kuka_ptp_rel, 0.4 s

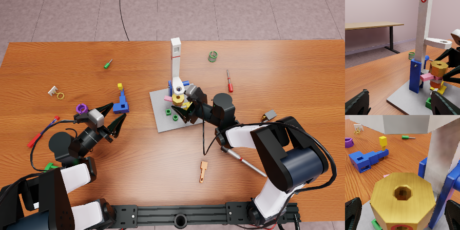R joints 21 112 39 54 -33 -9, 393 -5 112, 56 79 -26, 81 -58 -1, 75. L joints 19 88 13 74 60 0, 320 207 190, 75 -66 0, -66 -75 1, 57. Camera 58 35 795, 37 -1 -93, -2 -100 1

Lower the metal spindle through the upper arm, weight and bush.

R: PTP_REL {A1 -3.29, A2 -7.42, A3 -5.14, A4 -4.67, A5 -3.30, A6 -1.78}
R: GRIP(73.9)
L: PTP_REL {A1 0.14, A2 0.06, A3 0.02, A4 0.15, A5 0.08, A6 -0.09}
L: GRIP(57.8)
